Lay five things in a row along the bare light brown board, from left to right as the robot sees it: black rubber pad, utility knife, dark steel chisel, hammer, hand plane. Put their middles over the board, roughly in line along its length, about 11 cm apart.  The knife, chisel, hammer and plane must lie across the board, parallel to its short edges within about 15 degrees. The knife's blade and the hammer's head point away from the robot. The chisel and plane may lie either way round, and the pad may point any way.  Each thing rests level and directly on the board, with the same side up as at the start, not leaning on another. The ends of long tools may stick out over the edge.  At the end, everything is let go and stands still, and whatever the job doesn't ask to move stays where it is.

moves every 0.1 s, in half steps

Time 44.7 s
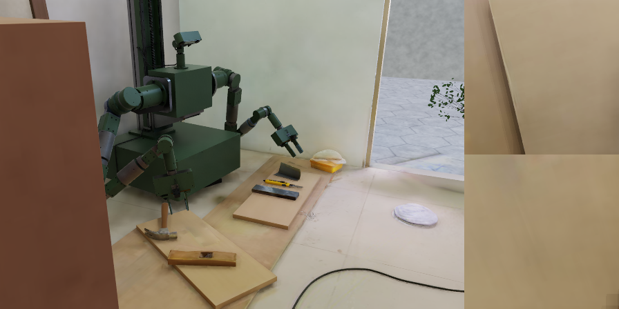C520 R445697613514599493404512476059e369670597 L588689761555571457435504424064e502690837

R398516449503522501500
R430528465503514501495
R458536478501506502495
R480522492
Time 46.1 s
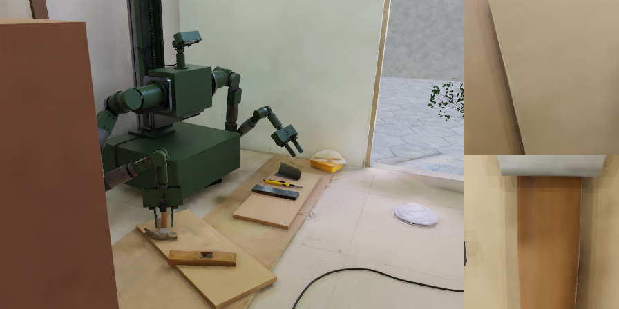C520 R433710607501599486401500486055e356667598 L588689761555571457435504424064e502690837

R500528500e485490496
R499526498
R500516500500500500460
R498504501500500500460
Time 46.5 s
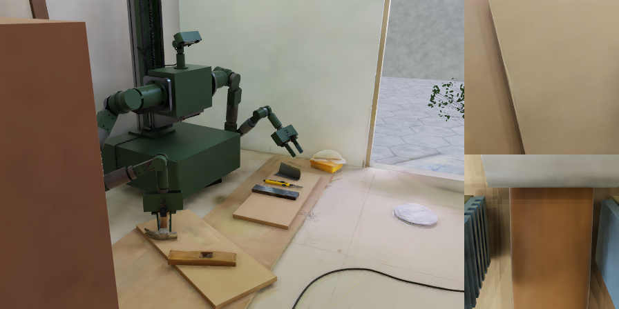C520 R433714607501599486401500487031e355666598 L588689761555571457435504424064e502690837

R500500500500500500462
R500500500500500500476
R500500500500500500476
R500500500500500500476
R500488500
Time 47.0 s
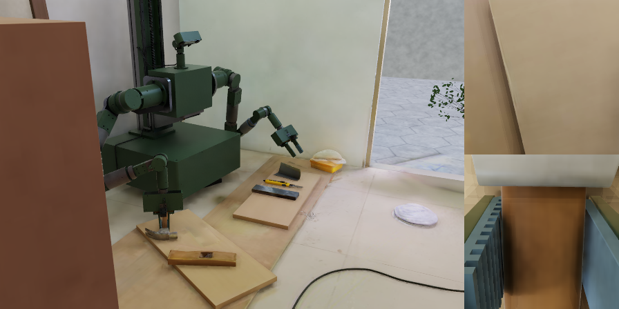C520 R432714607501599486401499487024e355666597 L588689761555571457435504424064e502690837

R500474500
R500462500
R502454499
R502460499
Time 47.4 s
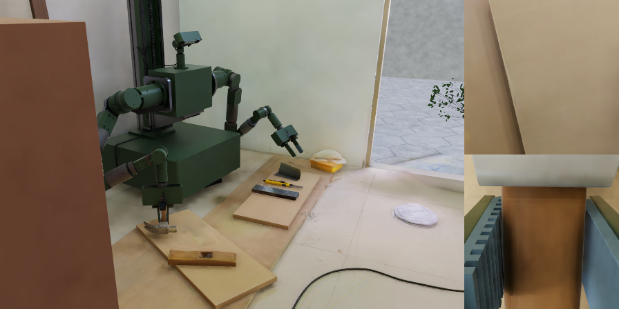C520 R432706607501599486401499487024e358665595 L588689761555571457435504424064e502690837

R502466499e513480472
R502482499e504482478
R502494496
hold
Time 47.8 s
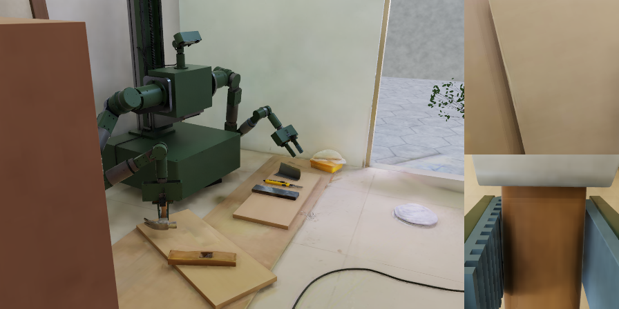C520 R432703607501599487401499487024e361664592 L588689761555571457435504424064e502690837

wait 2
R518500490500498500490
R537500480
R569496466499498498490
R591496453499496498490e580492468
